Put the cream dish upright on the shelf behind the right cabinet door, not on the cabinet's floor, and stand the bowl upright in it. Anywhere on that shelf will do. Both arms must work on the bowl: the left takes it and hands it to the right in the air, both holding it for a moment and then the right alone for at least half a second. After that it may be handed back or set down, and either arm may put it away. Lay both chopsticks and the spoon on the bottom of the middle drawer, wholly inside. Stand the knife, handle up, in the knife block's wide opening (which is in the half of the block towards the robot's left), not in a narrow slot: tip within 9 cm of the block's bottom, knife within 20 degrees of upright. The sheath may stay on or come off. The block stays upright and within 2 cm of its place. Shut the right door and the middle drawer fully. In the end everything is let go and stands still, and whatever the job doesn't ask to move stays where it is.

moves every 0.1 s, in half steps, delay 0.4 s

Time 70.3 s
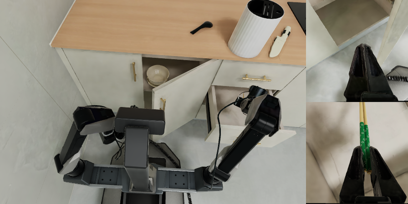C558 R630712382534576555584500447012 L490715365549549572580506441000

R520560533 L543522478503490496500
R516562529500496500490 L547518484505490497500
R513572524 L546518490505488497500
R513578522498496502490 L549516497505488495500
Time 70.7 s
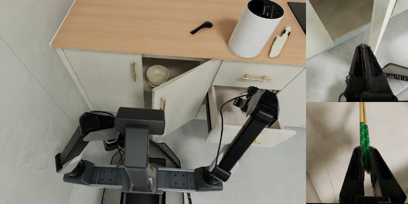C558 R635723389533576555586500449012 L494718357545548575585504447000

R511582520 L550514501505488495500
R510576516 L546514504505490497500
R508566515496498501490 L540510505505492497500
R508554513 L530510504504492499500
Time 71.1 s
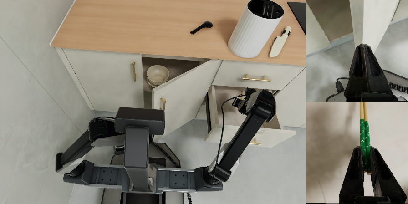C558 R638732395533574559587500451013 L502720355540544580589502455000

R505536509 L518508500
R505528511500498502490 L516506500502498500500
R508522513 L514506502502496498500
R508522513 L516506502
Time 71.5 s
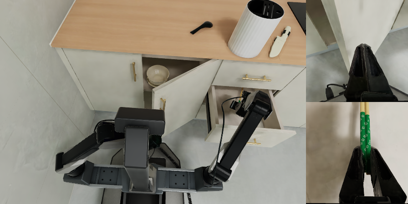C558 R640744397532574559588500452013 L509722357535540585593500462000

R509520511 L514508500502498500500
R507520511 L512506502
R507520511 L512508502502496500500
R507520511500498500490 L512506502
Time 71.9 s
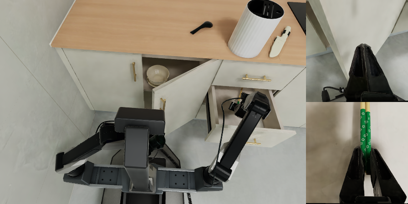C558 R640749398531575559588500453012 L512722358533539586594500465000

R505516509 L510506499
R505510507500500500518 L506506499
R505504509500500500518 L502506498
R505500509500500498514 L500504498
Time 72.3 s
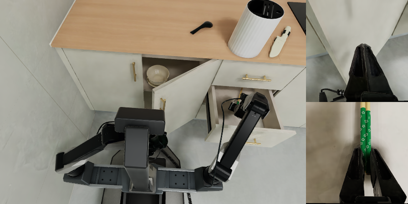C558 R641752399531575559589500454012 L514723358531537587594500467000

R507494511 L500504498
R507494511 L500504498
R505496509 L502504498
R503498506
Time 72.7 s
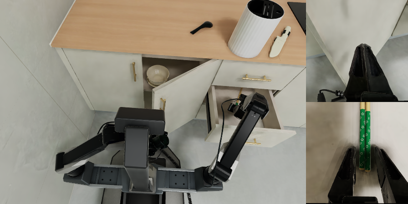C558 R641754399529576558589500454028 L515723358531537588594499467000

hold
hold
hold
hold
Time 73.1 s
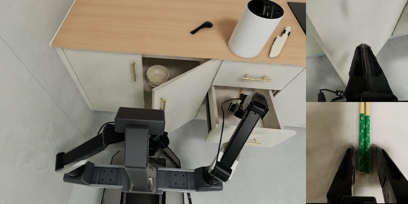C558 R641753400530575559589500454029 L515723358531537588594500467000

R495472489
R489444480
R483426473502500500540
R478426467502498500540
R472430468502496500540
R472430472504496501540
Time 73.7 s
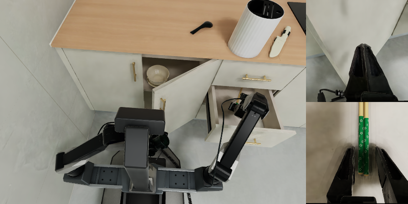C558 R642751400531575559589500454029 L515723358531537588594500467000

R467428475506496499528
R465430475508494499511
R463430477508494499500
R465430477506494499500
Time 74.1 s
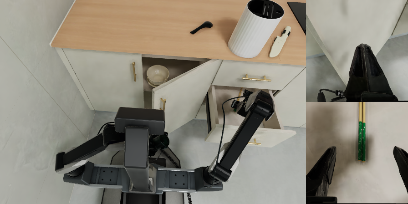C558 R639736396531572561589500455084 L515723358531537588594500467000

R462432481508494499500 L493500509
R462432481508494499500 L485500520
R460434480508494499500 L480500526
R460434480508494499500 L476500531
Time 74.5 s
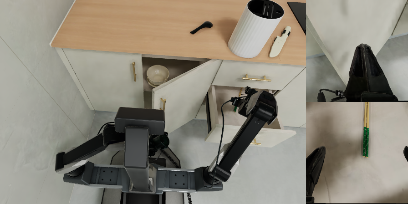C558 R634722394531568567591500458103 L515723358531537588594500467000

R458434482508494499500 L475500535
R458436484508494499500 L474500539500500498500
R458436486508492499500 L470500542502500498500
R458438484508494501500 L468500542502502500500
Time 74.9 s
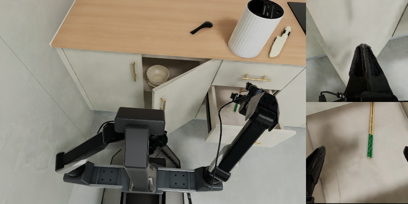C558 R629708392530562572592500461103 L514723361531537588594500466000

R457436488508494501500 L465502546
R456432494508494499500 L467502546502500500500
R458428498510494497500 L472502545
R459424502512494498500 L472506545500502500500
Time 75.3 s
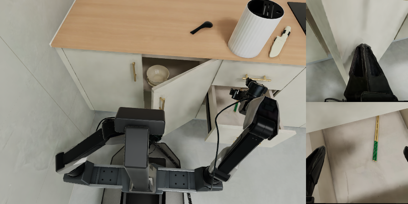C558 R622695391528557577594501465103 L510723367534535587593499464000

R459426504512494498500 L473502547
R459426504512494498500 L471502548502500500500
R457428506510494499500 L473500547
R454430508510496499500 L476504545502502500500
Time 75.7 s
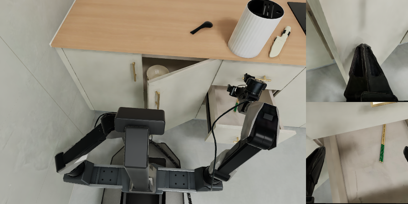C558 R613684390525554580595502469103 L506723375535534587593499463000

R452430512512494498500 L477502547
R452434513510494497500 L477502549502500498500
R451436517510494499500 L479500550
R451438519510494499500 L481498550502502498500
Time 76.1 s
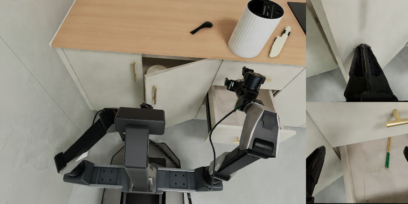C558 R605671391522549584596503473103 L502723383537533587592500461000

R450442523510494499500 L483496550
R448444527510494499500 L483498552502500498500
R449450531510494499500 L485498550
R448458537510494499500 L485500550502502498500
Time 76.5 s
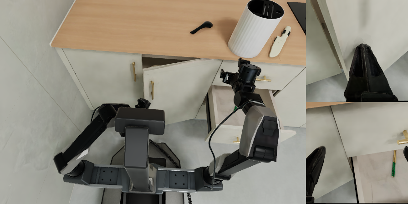C558 R596659395520543588597503476103 L499724391538533586591500460000

R450466543508494499500 L487500549
R447470547508494497500 L487500551502500498500
R450476552508494497500 L491498551504502499500
R450480556510494499500 L489498551
